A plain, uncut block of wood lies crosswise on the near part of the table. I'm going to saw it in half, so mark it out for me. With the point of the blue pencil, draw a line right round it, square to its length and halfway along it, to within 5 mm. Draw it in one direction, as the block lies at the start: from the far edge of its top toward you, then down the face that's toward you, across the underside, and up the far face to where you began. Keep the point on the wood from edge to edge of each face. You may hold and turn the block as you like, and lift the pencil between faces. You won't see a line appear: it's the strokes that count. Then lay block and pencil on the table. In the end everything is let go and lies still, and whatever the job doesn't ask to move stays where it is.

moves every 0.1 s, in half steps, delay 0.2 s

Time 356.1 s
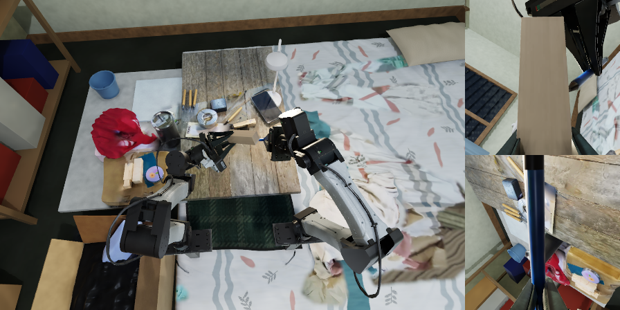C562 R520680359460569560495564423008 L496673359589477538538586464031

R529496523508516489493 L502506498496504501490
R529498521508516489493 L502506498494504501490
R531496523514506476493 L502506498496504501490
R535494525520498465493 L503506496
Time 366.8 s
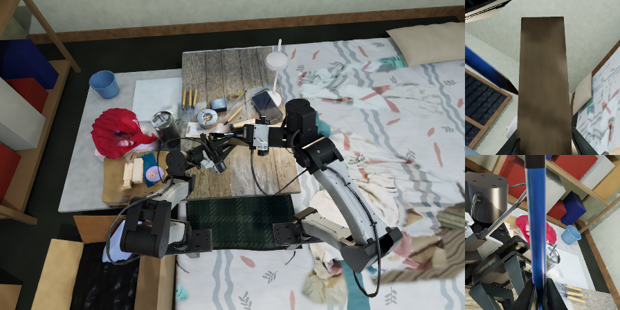C562 R493653346406526521502442581008 L496675358591478536535586462031

R493502477491486505493 L497494506
R495500477491486505493 L497494508502496498490
R497498477491486505493 L497494508502494498490
R497496477493486505493 L497494508
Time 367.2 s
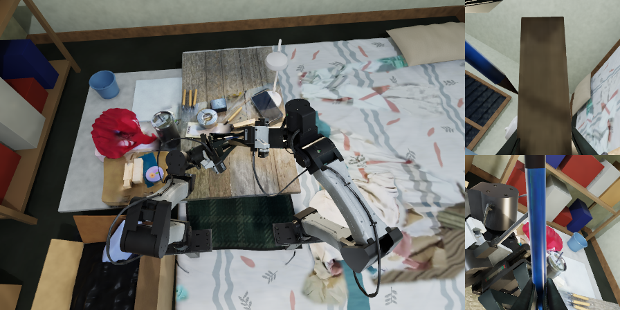C562 R492653344404524515499443582008 L497675358591479535535586462031

R497494477493486505493 L497494508501496496490
R497492479495488505493 L497494506
R498488484497488506493 L497496506
R498482490503492507493 L497500506
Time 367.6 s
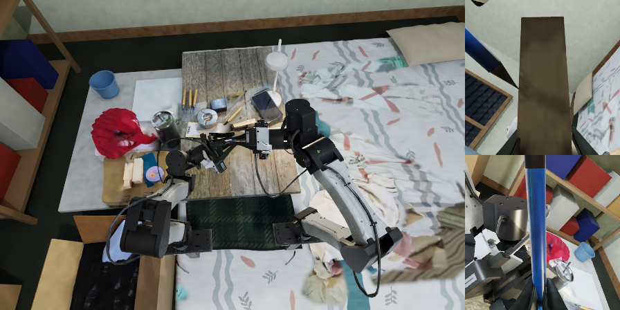C562 R492652341403522509495444583008 L496674358591478536535586463031

R497476493509494509493 L497500506
R498474500511496510493 L499500506
R498480500507498507493 L499500506
R499490504504502503493 L497500506
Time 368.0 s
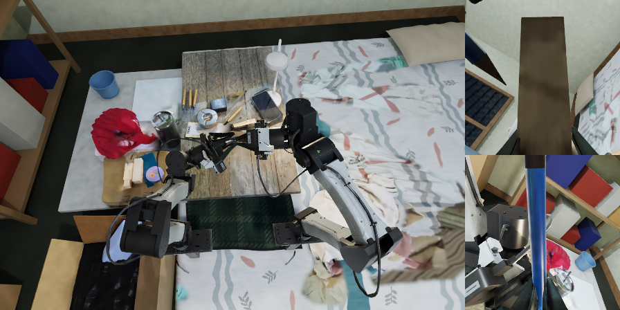C562 R491650339402519504492442581008 L496674358591477536536586463031

R501494508502506500493 L497500506
R501494508 L499500506
R501494508 L499500506
R501494508 L499500506
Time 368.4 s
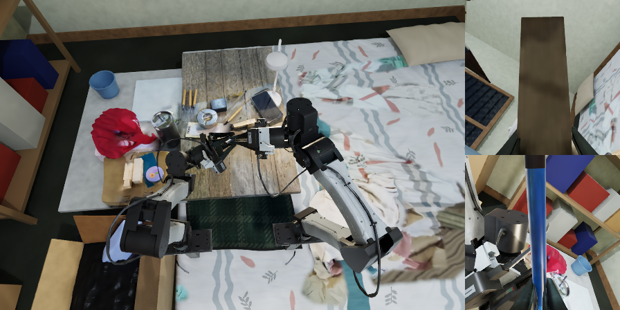C562 R491648339402517504493440579008 L496674358591477536536586463031

R501494508 L499500506
R501494508 L499500506
R501494506 L499500506
R501494504 L499502504
R500494502
R500494500
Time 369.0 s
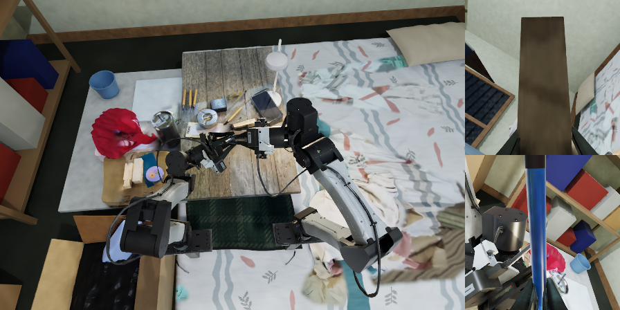C562 R491649340402517505494440580008 L496674358590477537537585463031

R500494500
R500494500
R500494498
R500494498
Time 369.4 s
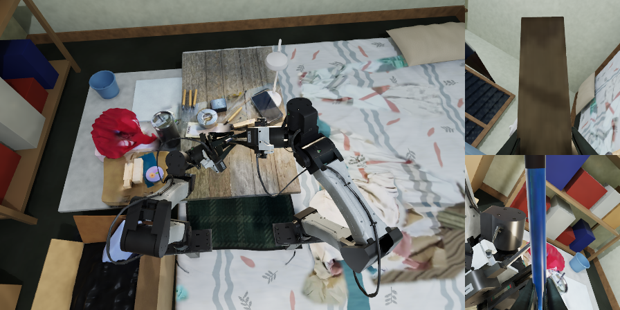C562 R491649340402517506494440580008 L496674358590477537537585463031

R500494498
R500494498
R500494498
R500494498
R500496498
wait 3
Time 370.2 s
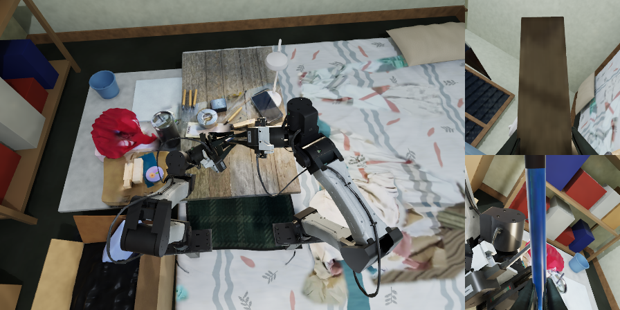C562 R491648340402517506494439579008 L496674358590477537537585463031

R500494500496502499493 L497518510495496503490
R498488502490504497493 L491536519489494506490
R503516519471514490493 L484566536480488513490
R507550535454522481493 L481588548473484518490
R511604548432532471493 L472600554470480526490
R516632557420540466493 L465600557471480532490
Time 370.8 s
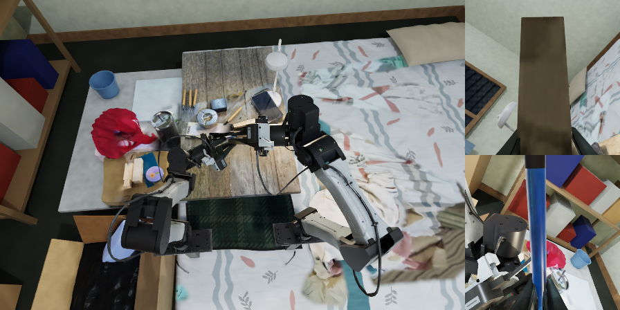C562 R491648341402520508496446584008 L496681362590484541535582455031

R527648561415548463493 L460588549477484535490
R534662558413552459493 L461576541482488536490
R540664555416556457493 L462566527482494536490
R545658551418558455493 L461560520482498536490
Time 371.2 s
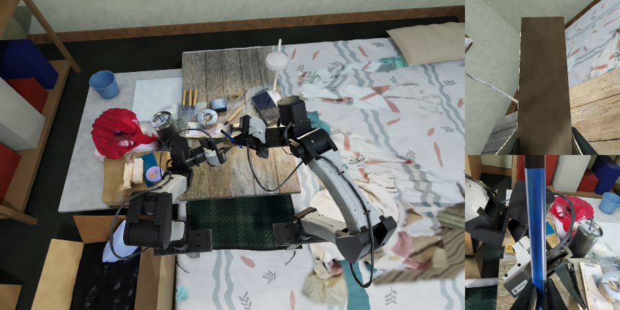C562 R493663347409539513504478597008 L491699370586510550529571436031

R552648554426562454493 L457544516483502534490
R558640559430564453493 L455538513481504532490
R563634564439568450493 L452534509479506529490
R568630571445570447493 L451534505475508529490
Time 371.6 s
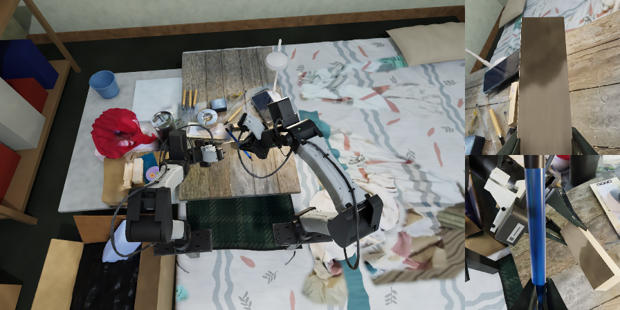C562 R500688356428568514536519591008 L483715372578541547520555419031

R573626576454570442493 L448536498472510526490
R580630575459570439493 L444538496470512524490
R583636569467564438493 L443544489467514519490
R585638565471560439493 L444550485465514515490
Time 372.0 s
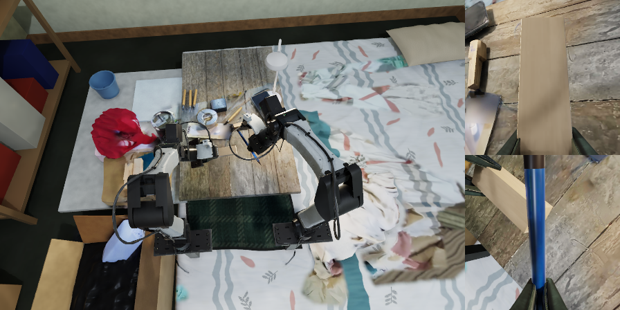C562 R509710367455589510570528566008 L475724370570564531512532406031

R586646547476552442493 L450562480468514511490
R584654533480544444493 L455574475469514507490
R566624508486530461493 L474572472480512501490
R551598485488518474493 L490564472490508497490
